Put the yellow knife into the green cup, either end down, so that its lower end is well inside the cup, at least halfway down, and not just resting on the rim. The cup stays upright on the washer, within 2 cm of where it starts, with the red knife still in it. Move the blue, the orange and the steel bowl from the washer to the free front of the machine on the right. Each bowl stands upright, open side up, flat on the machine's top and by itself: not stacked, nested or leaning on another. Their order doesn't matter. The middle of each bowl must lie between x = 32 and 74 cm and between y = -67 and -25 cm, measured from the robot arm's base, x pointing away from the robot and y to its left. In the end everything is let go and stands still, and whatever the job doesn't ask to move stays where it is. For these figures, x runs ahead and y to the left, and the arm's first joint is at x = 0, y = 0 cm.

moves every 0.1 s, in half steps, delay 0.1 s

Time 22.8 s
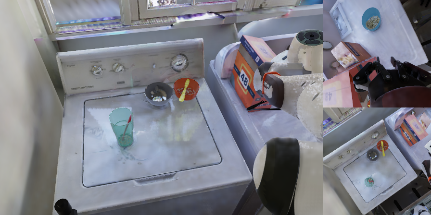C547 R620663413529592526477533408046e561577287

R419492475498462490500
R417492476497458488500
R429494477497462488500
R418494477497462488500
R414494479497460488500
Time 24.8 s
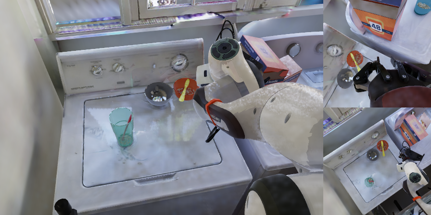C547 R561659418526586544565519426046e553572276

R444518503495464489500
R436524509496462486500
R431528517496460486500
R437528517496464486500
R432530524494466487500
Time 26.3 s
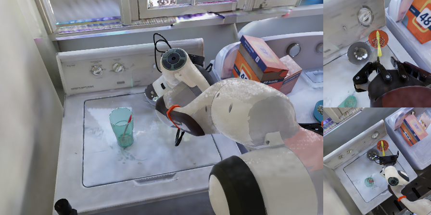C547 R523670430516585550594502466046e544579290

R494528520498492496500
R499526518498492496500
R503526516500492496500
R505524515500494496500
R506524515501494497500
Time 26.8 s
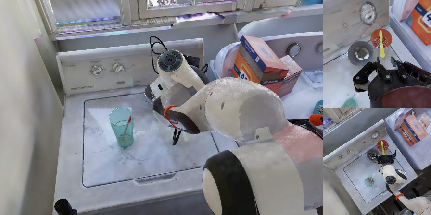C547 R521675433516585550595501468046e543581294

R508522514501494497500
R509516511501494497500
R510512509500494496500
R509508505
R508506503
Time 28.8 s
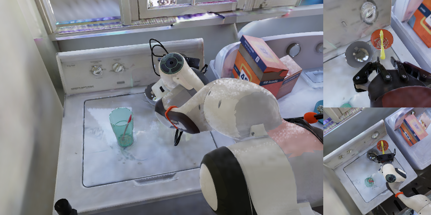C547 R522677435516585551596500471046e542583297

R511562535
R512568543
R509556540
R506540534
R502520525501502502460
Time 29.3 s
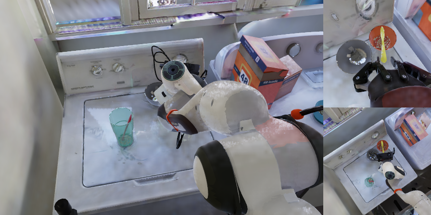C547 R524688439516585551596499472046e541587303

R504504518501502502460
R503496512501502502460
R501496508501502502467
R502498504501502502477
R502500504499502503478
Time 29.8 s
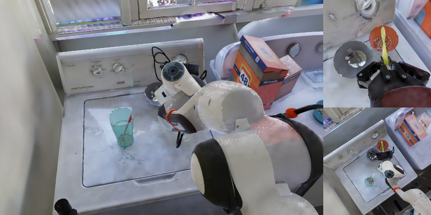C547 R524689441516585551596499472022e540589305

R502500504499502503478
hold
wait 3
R497480499
R497460497
R498438490
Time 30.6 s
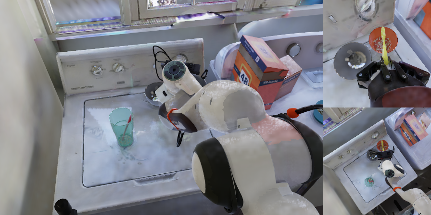C547 R524688443515584551596500471022e541589305

R502422479
R503436472
R505456472
R503478472
R504494474
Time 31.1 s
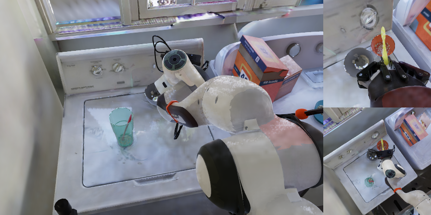C547 R524678444515584553596501471022e542587303

R504500474
R504500474
R502500475
R502500475
R502500475
R504500474
R504500474
R503498477
R504496479
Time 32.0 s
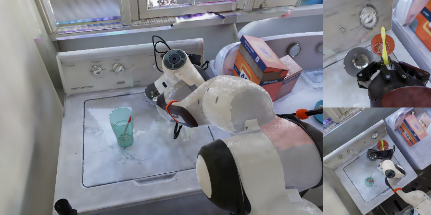C547 R524678443515584552596501471022e542586302

R504494479
R504494479
R502494479
R502494479
R502494479
R504494479
R504494479
R503494481
R502496484
R502498486
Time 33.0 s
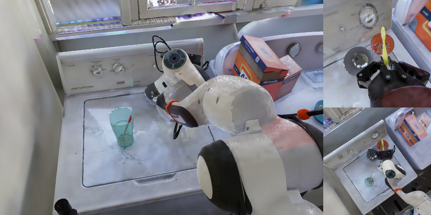C547 R524678442515584551596500471022e542586302

R502498486
R502498486
R501498488
R502498490
R500498491
R500498491
R500498491
R501498493
R501496493
R501496493
R501498493
R501498493
R502498495
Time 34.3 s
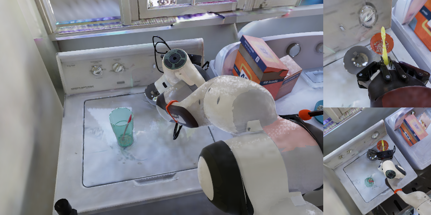C547 R524678441515585551596500471022e543584300

R500498496
R500498496
R500498496
R500498496
R482460475495504504490
R464422454491508510490
R449392439484512518490
R444374433479518527490
R453382442474520531490
R463396455473522534490
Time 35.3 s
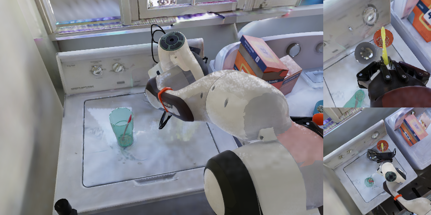C547 R515661430508591540592508462022e544580293

R473414468472522536490
R475426478472522536490
R477432484471522537490
R476430486471522537490
R475426487469522538490
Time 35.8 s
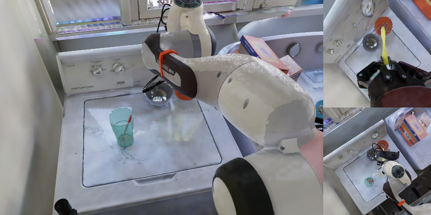C547 R510647421491597523584520449022e546578289

R474424490468522536490
R468426492468522536490
R465428496465522535490
R459432496463522536490
R456434495463522534490
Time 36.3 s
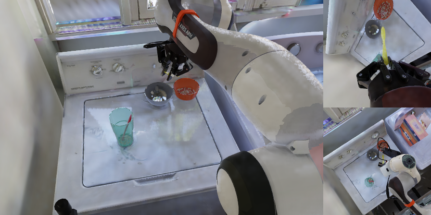C547 R503629410466594502571527435022e548579292

R453442497460522533490
R450448496459522531490
R446458498459520531490
R445466498457520530490
R440476498456520528490
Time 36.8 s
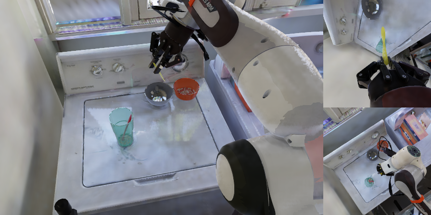C547 R492617403444581483559525423022e549583299

R438484499453520527490
R433492497453518527490
R430498494452518526490
R425502489455516522490
R424506486458516519490
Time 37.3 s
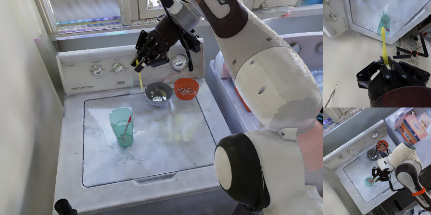C547 R479612398429564469550515415022e550587304

R430510485463514514490
R441518489471514509490
R451526498478514505490
R464528507485514500490
R479536512488514499490
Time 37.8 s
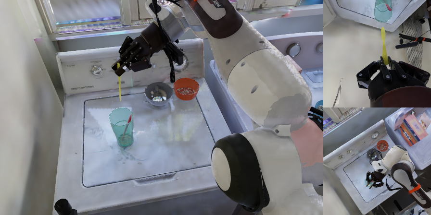C547 R466611392422549460548505412022e549587305

R489542516491514495490
R497544517491514495490
R499542518494514496490
R499540518496512495490
R501540517496512495490
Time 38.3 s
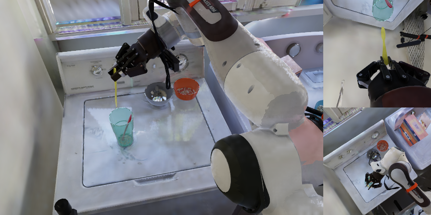C547 R463615391421546459546501411022e548587304

R502540519498510496490
R502538519498510496490
R502532519500510496490
R503526521500510496490
R503522521500510496490
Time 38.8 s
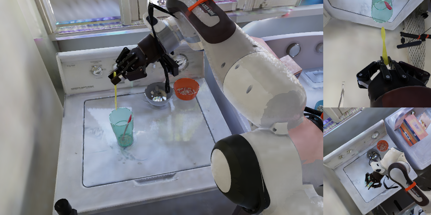C547 R463618391421545459546500411022e548587304

R503520521500510496490
R503520521500510496490
R504520520500510496490
R504522520500510496490
R505518515500508496490
R504516514500506496490
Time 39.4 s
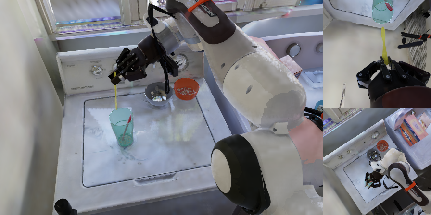C547 R463619392420545460544500410022e548587304

R506514513500506496490
R506514513500506496490
R506514513500506496490
R506514513500506496490
R504514514500506496490
R505512511500504496490
R505510507
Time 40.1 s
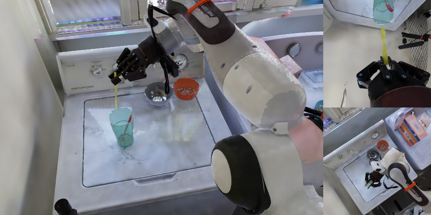C547 R463619393420545462543500410022e548587304

R504508505
R502508505
R502508505
R502508505
R502508505
R502508505
R502508504
R501506502
R501504502
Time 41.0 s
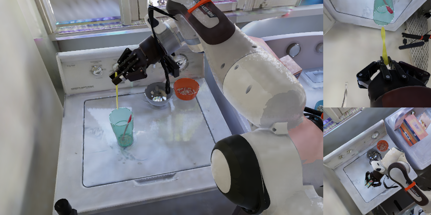C547 R463620393420546462542500409022e548587304

R501504502
R501504502
hold
hold
hold
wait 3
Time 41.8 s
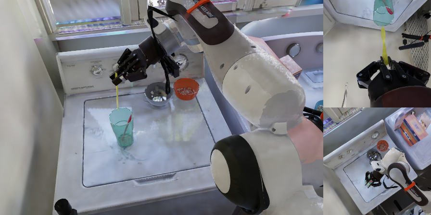C547 R463620393420547462542500409022e548587304

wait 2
R498518501
R498538501
R497560499
R495574498
R494588496
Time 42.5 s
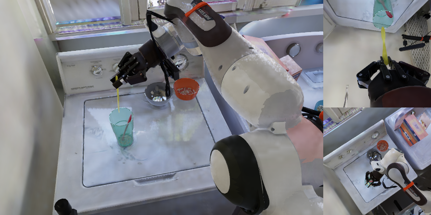C547 R463626393420548463541498409022e548587304

R494596496
R493602494
R496582495504498505490
R496578495504498505490
R496570495504498505490
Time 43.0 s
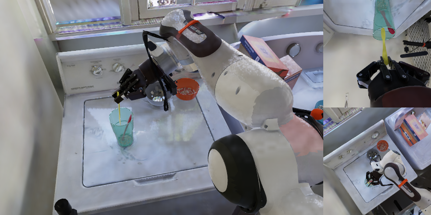C547 R462641393420548463541497409022e547588305

R496566495504498505490
R496560495502496505490
R497546497502496505490
R495538498
R496532500
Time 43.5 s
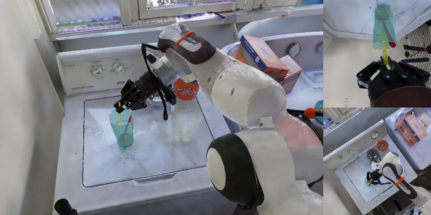C547 R462652393420547463541497409022e547589306

R496528500
R495526498
R495522498
R495522498
R496522500
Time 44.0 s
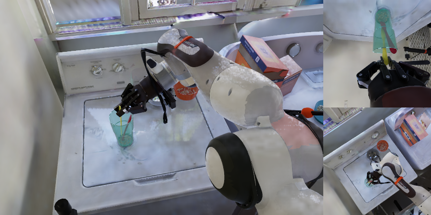C547 R462656392420547463541498409022e547590307

R496522500
R496518500
R496512500
R496508500
R496506500
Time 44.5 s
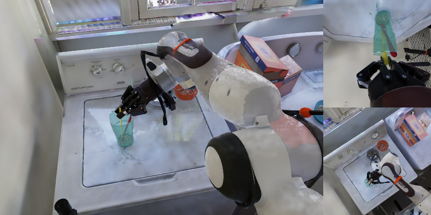C547 R462658392420547463541498409022e547590308

R496504500
R496502500
hold
hold
R498496501
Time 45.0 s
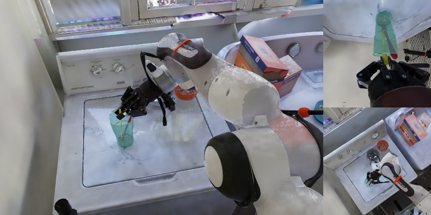C547 R462660392420547462543500410022e546591308

R498496501
hold
hold
R498498501500502500514
R500498500500502500511
